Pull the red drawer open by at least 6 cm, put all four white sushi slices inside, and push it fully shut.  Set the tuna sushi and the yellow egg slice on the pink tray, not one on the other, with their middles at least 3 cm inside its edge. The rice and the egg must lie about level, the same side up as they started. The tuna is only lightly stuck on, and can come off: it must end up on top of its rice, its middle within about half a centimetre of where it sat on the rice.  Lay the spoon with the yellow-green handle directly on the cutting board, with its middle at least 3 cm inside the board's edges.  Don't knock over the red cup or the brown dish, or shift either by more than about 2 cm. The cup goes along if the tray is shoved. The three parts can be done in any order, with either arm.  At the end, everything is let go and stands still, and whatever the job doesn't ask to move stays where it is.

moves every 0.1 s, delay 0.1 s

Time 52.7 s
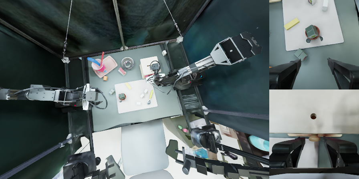C581 R537666307489587549402500479030 L442633259551586503497499600053

R500500500500500500486
R499499500500500500486
R500500500500500500486
R501499488500498500490
R503500477500496500490
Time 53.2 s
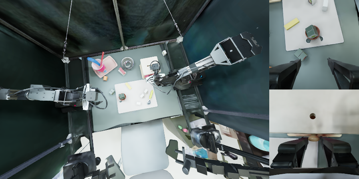C581 R537666307489587549402500479023 L442633259551586503497499600053

R506500465500497500490
R507500460
R507499460
R507500461500500500490
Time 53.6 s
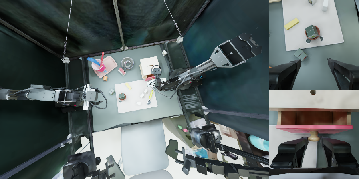C581 R540666297489586549402500478023 L442633259551586503497499600053

R506499465
R506499470
R504500478
R503499483499501500490
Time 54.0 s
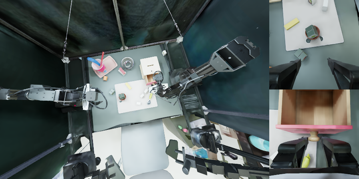C581 R542666287489586550402500478023 L442633259551586503497499600053

R502500489
R501500493
R500500495
R500499495
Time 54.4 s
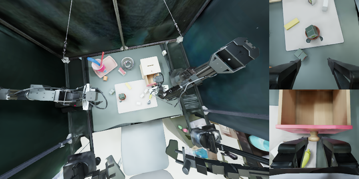C581 R542666285489586550402500478023 L442633259551586503497499600053

R500499496
R500499497
R499499497
hold
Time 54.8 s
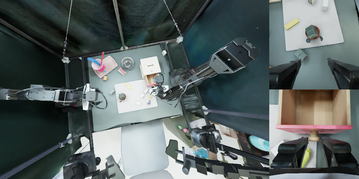C581 R542666284489586549402500479023 L442633259551586503497499600053

hold
hold
hold
R500500500500500500524
R500500501500500500524
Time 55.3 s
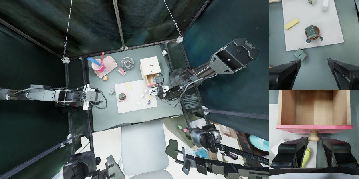C581 R542666284489587549402500479026 L442633259551586503497499600053

R501500500501500500518
hold
hold
hold
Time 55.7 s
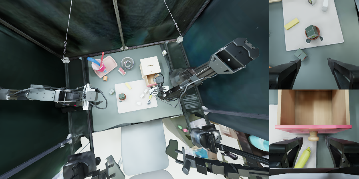C581 R543666284490586549402500480046 L442633259551586503497499600053

hold
R498485495500501500500
R497469490
R498471485492513499500
R500482482485524499500
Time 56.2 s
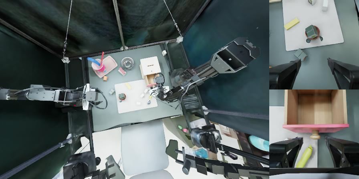C581 R542661281491587549402500482046 L442633259551586503497499600053

R500494483480531500500
R500501485478534501500
R499503483477534504500
R498503482477534507500
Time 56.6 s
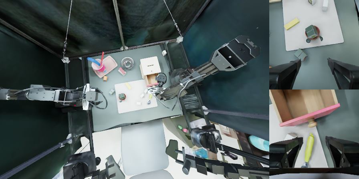C581 R542659275505595530401500517046 L442633259551586503497499600053

R498503480479533509500
R500505480480533509500
R500503487487521506500
R501502496494510502500
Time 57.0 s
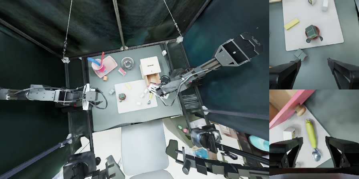C581 R541660267501600504415499553046 L442633259551586503497499600053

R502500502498504500500
R502500503
R501500503
R501500503
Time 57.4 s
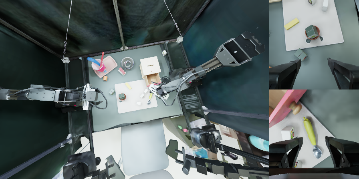C581 R541660266500600501418499557046 L442633259551586503497499600053

R501500503
R501500502
hold
hold
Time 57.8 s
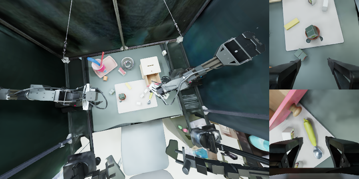C581 R541660267500600501418500558046 L442633259551586503497499600053

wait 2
R493488506500501500500
R486476512500503500500
R468475516
R454482516499499501500
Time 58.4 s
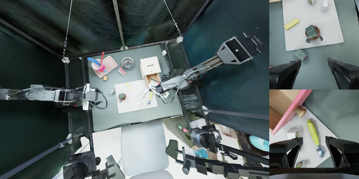C581 R538656270501600501420500560046 L442633259551586503497499600053

R458507511
R468527508
R481534502
R487531500
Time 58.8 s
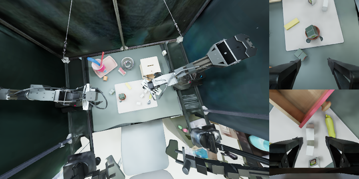C581 R526659274501600500420500560046 L442633259551586503497499600053

R494526499
R499523500
R500518501
R501515501
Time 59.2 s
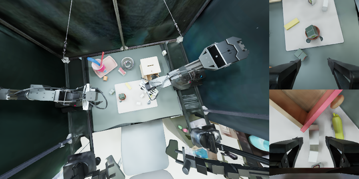C581 R524668274499600500420500560046 L442633259551586503497499600053

R500509501
R501506501
R501503501
R501503500
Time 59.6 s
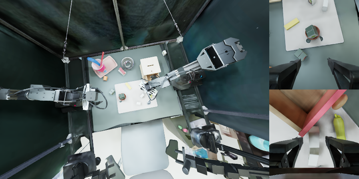C581 R524670274499600500420500560046 L442633259551586503497499600053

R501503501
R500503500
R500501501
hold
hold
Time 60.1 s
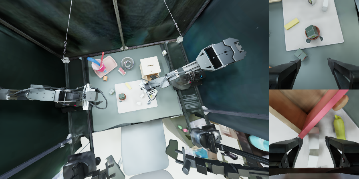C581 R524671274500600500419500559046 L442633259551586503497499600053

hold
R500500500500499500462
R500500500500499500462
R500500500500500500476
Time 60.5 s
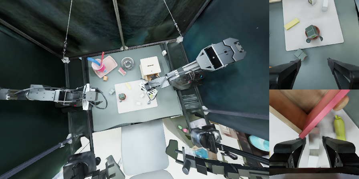C581 R524671274500600500419500559027 L442633259551586503497499600053

R500500499500500500488
R500500500500500500489
R500500500500500500489
hold
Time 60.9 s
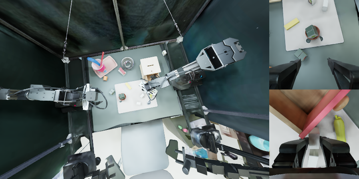C581 R524671274500600500419500558020 L442633259551586503497499600053

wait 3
R498491499
R497482499
R496474498
R496468497
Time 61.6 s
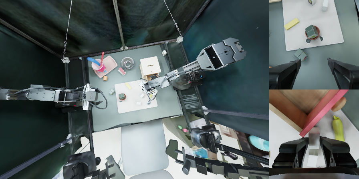C581 R525669274502600501419501558020 L442633259551586503497499600053

R496467497500497503490
R497468497500495503490
R497461498501490505490
R498454498502486506490
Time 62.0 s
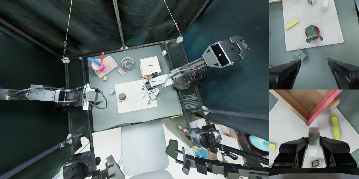C581 R524659275501600502417500556020 L442633259551586503497499600053

R499442505503479509490
R500433510503474510490
R506433525502470512490
R512437538502469514490
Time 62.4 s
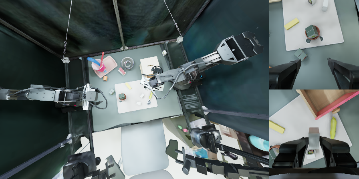C581 R525641277492600504405491531020 L442633259551586503497499600053

R519477543501469514490
R525518540500469512490
R520540525499475509490
R513543514499483507490
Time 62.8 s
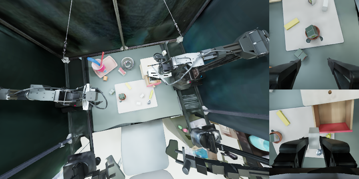C581 R532635291477597499403477491020 L442633259551586503497499600053

R506542504499491504490
R501540500499496502490
R499540500
R499540500
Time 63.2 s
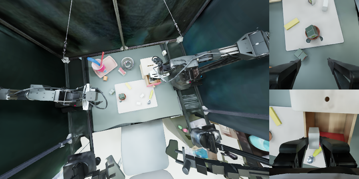C581 R534649293473596495406472481021 L442633259551586503497499600053

R500535500
R500528500
R500522500
R500517500
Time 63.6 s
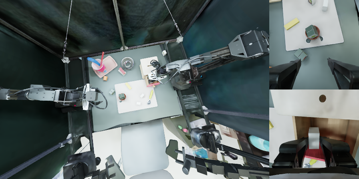C581 R534660293472596495406472481021 L442633259551586503497499600053

R500511500
R500506500
R500504500
R500502500
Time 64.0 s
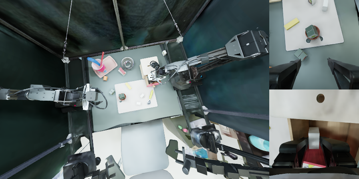C581 R534663293472596495406472481021 L442633259551586503497499600053

R501503500
R500502500
R501502500
hold
hold
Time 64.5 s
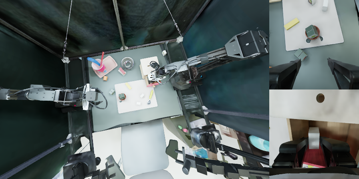C581 R534663293472596495406472480021 L442633259551586503497499600053

R500500500500500500514
R500500500500500500514
R500500500500500500511
hold
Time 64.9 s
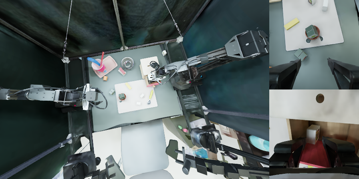C581 R534663293473596495406472480032 L442633259551586503497499600053

hold
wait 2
R499483500
R496465499
R495451497500499501500
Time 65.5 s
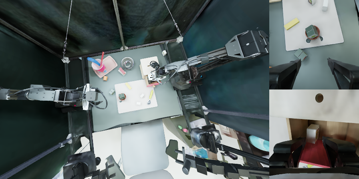C581 R535661293474596495406473480033 L442633259551586503497499600053

R495448495501497502500
R490456484501485499500
R484463473502474496500
R480477465503466495516
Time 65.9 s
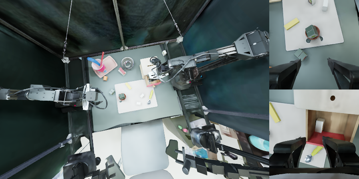C581 R533646291476597493408475470033 L442633259551586503497499600053

R480489462503464494516
R480499463504463494509
R480503465505464495500
R481510467505464496500
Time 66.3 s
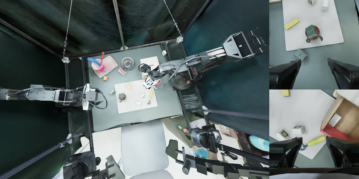C581 R527645280489599490428485432048 L442633259551586503497499600053

R481514470506464496500
R484522476507464497500
R485526480507465498500
R489527486506472500500
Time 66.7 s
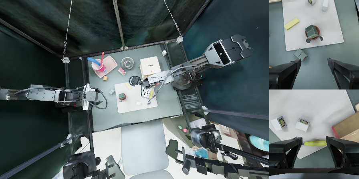C581 R521653272499600495465495406049 L442633259551586503497499600053

R491524491504479501500
R494512494502488502500
R496502495501495502500
R498496495
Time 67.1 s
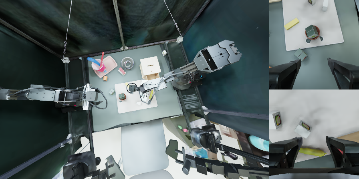C581 R519662270501600500487500401049 L442633259551586503497499600053

R499495495
R499495495
R499495494
R499495495
R498495497
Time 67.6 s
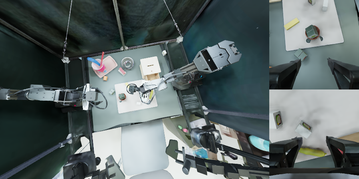C581 R520662270500600500488500401049 L442633259551586503497499600053

R498496499
R498496499
R498496500
R499497500
